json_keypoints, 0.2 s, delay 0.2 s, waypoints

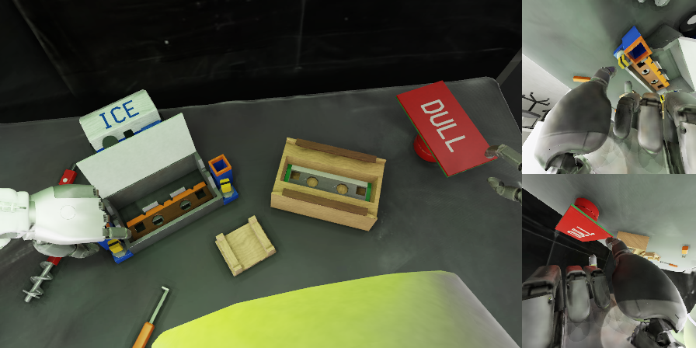R 428 -414 137, 64 22 -74, -73 -14 -67, 37, tips -49 -71 200, -47 -117 200, -25 -78 96, -5 -80 91, 14 -87 81. L 418 272 99, 11 -5 -99, 35 -93 8, 30, tips -47 75 196, -46 113 196, -26 76 99, -5 79 94, 13 84 83. Camera 167 43 784, 44 -7 -90, -16 -99 0
{"right": {"points": [351.1, -439.6, 225.0, 448.8, -409.8, 155.9, 407.5, -417.6, 117.6], "thumb": [-49.4, -71.0, 199.8], "index": [-46.7, -117.2, 199.5], "middle": [-24.8, -77.7, 96.2], "ring": [-4.6, -80.4, 90.6], "little": [13.6, -87.0, 81.5]}, "left": {"points": [405.1, 277.8, 218.3, 427.0, 248.8, 101.3, 409.6, 295.5, 97.1], "thumb": [-47.3, 75.0, 196.1], "index": [-45.7, 113.0, 195.8], "middle": [-26.3, 76.5, 98.7], "ring": [-5.3, 79.1, 93.7], "little": [13.4, 84.4, 83.3]}}

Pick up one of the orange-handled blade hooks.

{"right": {"points": [351.9, -439.5, 225.5, 449.6, -409.5, 156.3, 407.7, -417.4, 117.6], "thumb": [-49.1, -71.8, 199.6], "index": [-46.1, -115.4, 199.1], "ring": [-4.7, -80.5, 90.6]}, "left": {"points": [407.3, 279.5, 222.1, 430.6, 251.9, 104.6, 398.2, 293.7, 100.4], "thumb": [-46.9, 75.8, 195.8], "index": [-45.5, 112.4, 195.6], "ring": [-5.2, 79.0, 93.8]}}
